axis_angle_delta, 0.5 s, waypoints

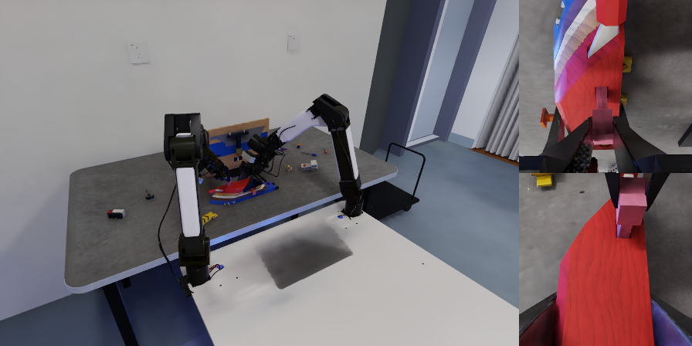R 304 6 48, 0 70 -71, 100 0 0, 54. L 317 60 96, 0 -56 -83, 100 0 1, 13. Camera -577 430 666, 75 -43 -49, -50 -87 0

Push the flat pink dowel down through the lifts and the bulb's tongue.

right position: -0.2 0.4 0.0; rotation: 0.61 -0.13 0.78 1.1; gripper: 1.3
left position: 0.1 0.0 -1.4; rotation: 0.92 -0.29 -0.28 0.8; gripper: 0.8
